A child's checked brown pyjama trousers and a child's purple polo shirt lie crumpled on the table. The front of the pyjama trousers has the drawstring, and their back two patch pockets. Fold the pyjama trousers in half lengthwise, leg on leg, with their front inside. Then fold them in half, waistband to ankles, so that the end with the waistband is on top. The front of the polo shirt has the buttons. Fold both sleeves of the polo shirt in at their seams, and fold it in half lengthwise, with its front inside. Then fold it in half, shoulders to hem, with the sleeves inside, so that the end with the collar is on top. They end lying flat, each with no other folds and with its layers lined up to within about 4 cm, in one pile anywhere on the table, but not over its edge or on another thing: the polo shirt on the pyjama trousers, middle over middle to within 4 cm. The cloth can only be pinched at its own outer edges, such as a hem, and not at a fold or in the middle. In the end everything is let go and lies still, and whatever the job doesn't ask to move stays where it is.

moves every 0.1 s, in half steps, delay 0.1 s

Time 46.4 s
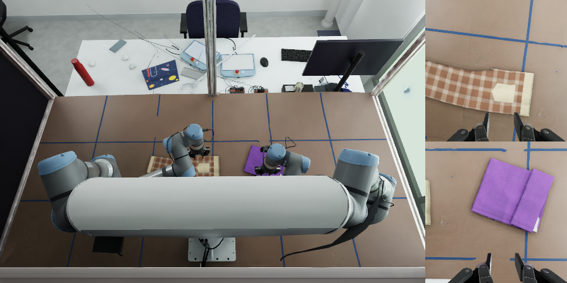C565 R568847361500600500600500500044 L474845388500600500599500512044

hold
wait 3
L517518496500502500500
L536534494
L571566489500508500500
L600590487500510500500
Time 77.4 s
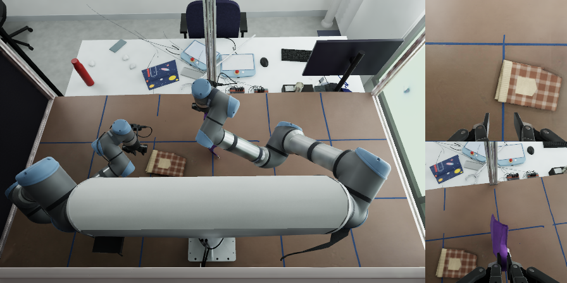C565 R488772419504596529599500487012 L388837390501600500600499501044

hold
hold
hold
hold
hold
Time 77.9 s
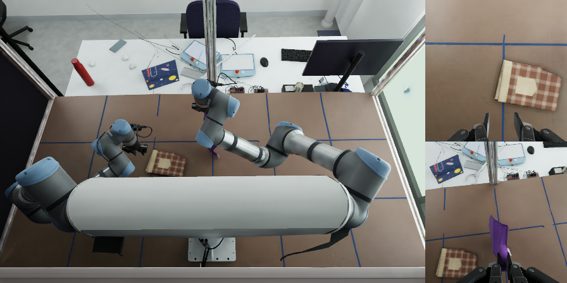C565 R488772419504596529599500487012 L388837390501600500600499501044

hold
hold
hold
hold
hold
hold
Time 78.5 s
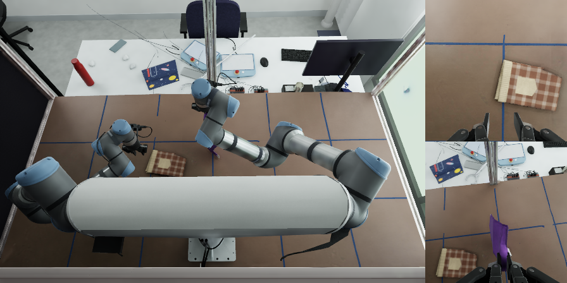C565 R488772419504596529599500487012 L388837390501600500600499501044

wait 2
R513510500
R524518498
R547536495
R566550493
R578560491
R587566490
R589568490
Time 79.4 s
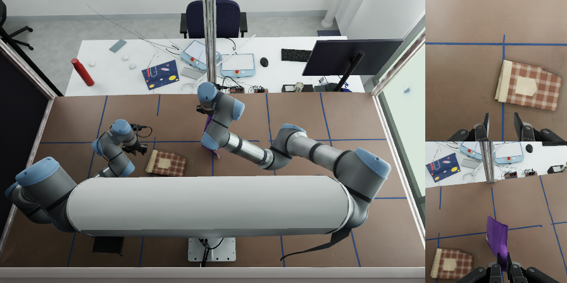C565 R496778418504596529599500487012 L388837390501600500600499501044

R591570489
R596572489
R601576488498502501490
R611582485496504501490
R618588484493504501490
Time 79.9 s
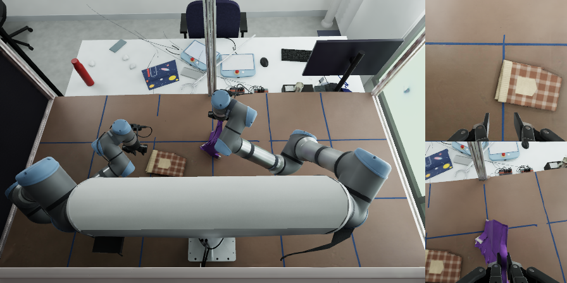C565 R510789416504596528599500487012 L388837390501600500600499501044

R626594484491506502490
R630596483491506502490
R631598482491506502490
R631598482491506502490
R633598480491506502490
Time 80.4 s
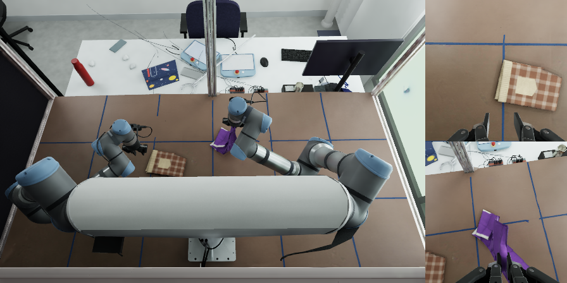C565 R529804413504597524599500484012 L388837390501600500600499501044

R633598480490506503490
R631600482490506503490
R631600482490508503490
R630602483490508503490
R630602483487508503490
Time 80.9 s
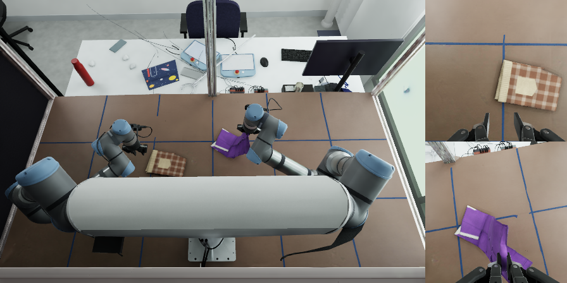C565 R548819411503598519598500480012 L388837390501600500600499501044

R628604484487508503490
R628604484485510504490
R628606487485510504490
R628608487485510504490
R628608487484510503490
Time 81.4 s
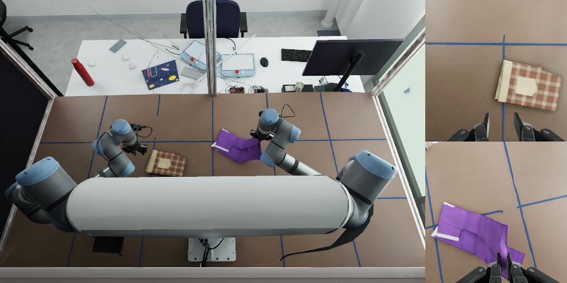C565 R567834408502599511597501476012 L388837390501600500600499501044

R628608487484510503490
R628610487484510503490
R627610485484510503490
R622608486487508503490
R618606487490506503490
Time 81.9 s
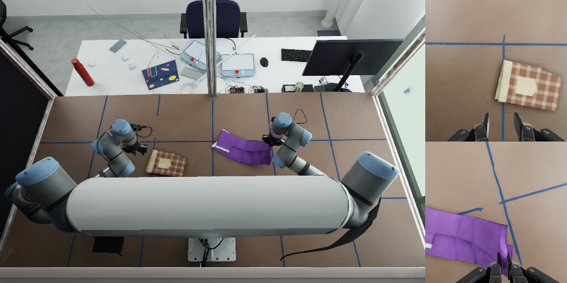C565 R585851407501600503596500471012 L388837390501600500600499501044

R611602488493504503490
R605600490
R601598491
R598598491
R596596492
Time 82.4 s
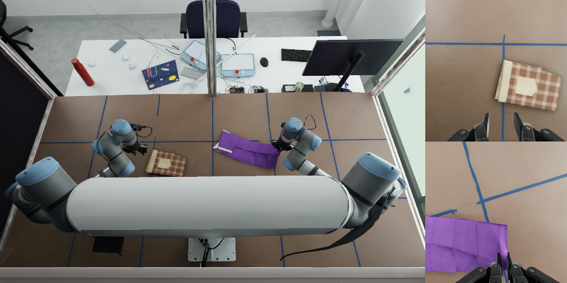C565 R601866405500600500595500470012 L388837390501600500600499501044

R595594490
R591586489
R587578487
R572564488
R561552490
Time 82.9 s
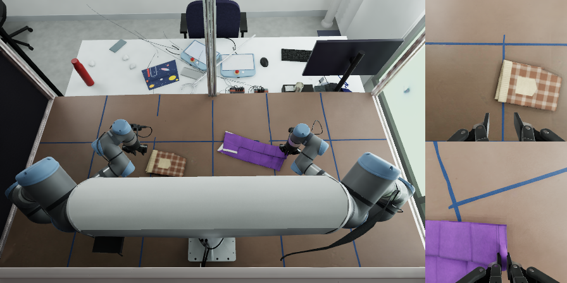C565 R614878404500600500595501470012 L388837390501600500600499501044

R542536492
R528522493
R516512495
R509506495
R506504498
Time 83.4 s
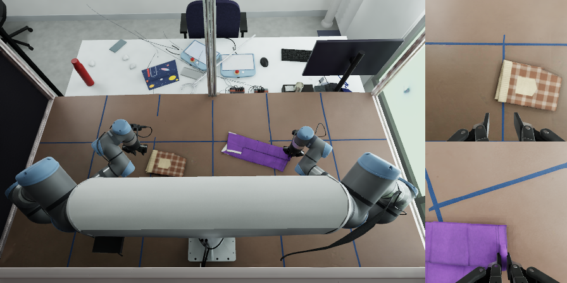C565 R619882404500600500595500470012 L388837390501600500600499501044

R503504497
R503502497
hold
hold
hold
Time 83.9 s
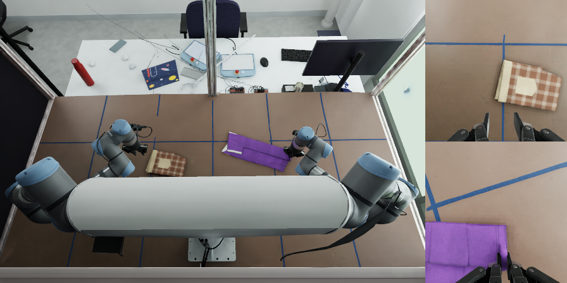C565 R620883403500600500595500469012 L388837390501600500600499501044

R500500500500500500523
R498500501500500500523
R498500501500500500523
R498500501500500500523
R498500501500500500522
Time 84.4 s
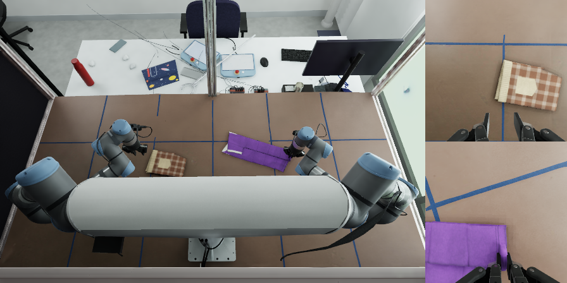C565 R620883403500600500595500469029 L388837390501600500600499501044

R498500501500500500506
hold
hold
hold
hold
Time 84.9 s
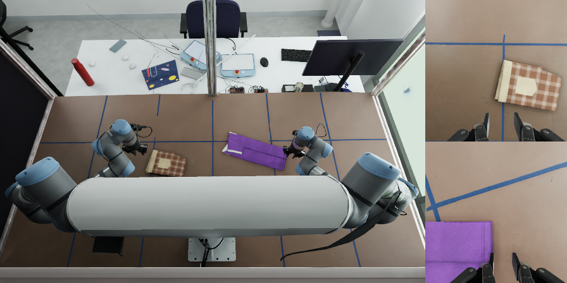C565 R619883403500600500595500469035 L388837390501600500600499501044

hold
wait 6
R500480500
R499460498
R478420492
R457386488
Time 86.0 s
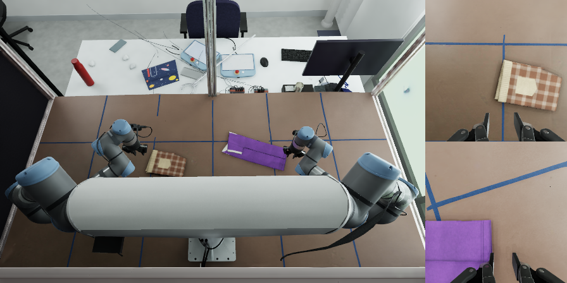C565 R619880403500600500595500469035 L388837390501600500600499501044

R428362478500502500506
R407346470500504500506
R385352462500504500509
R368360457502504499509
R349390449502504499506
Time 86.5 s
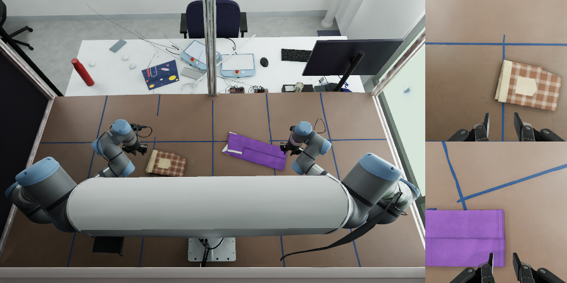C565 R607860399500600499595500468041 L388837390501600500600499501044

R334416443
R317446439
R308466436
R300482433
R297490432
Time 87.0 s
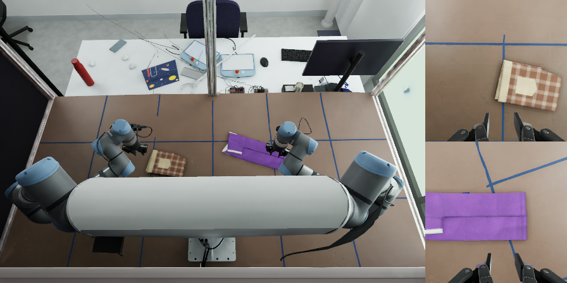C565 R581850391501600500594499467043 L388837390501600500600499501044

R296494431
R294494429501502502500
R320496439
R348496448
R394496464
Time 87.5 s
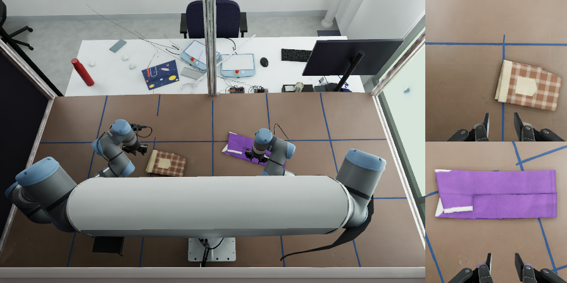C565 R551850381500600500594500466043 L388837390501600500600499501044

R436498477
R464498488
R482500494
R492500496
R496500498
